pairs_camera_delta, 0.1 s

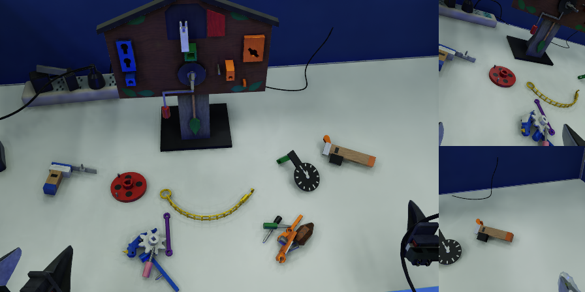R 316 89 559, -5 -59 80, 100 4 9, 89. L -240 147 533, 26 -53 80, 91 -13 -38, 89. Camera 618, 0 -68 -73

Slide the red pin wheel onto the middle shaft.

R: position x=-3 y=-5 z=-2 rotation rx=+0.5 ry=-0.7 rz=-0.6 | L: position x=+0 y=-1 z=-1 rotation rx=-1.5 ry=+0.0 rz=-0.2 grip=-40
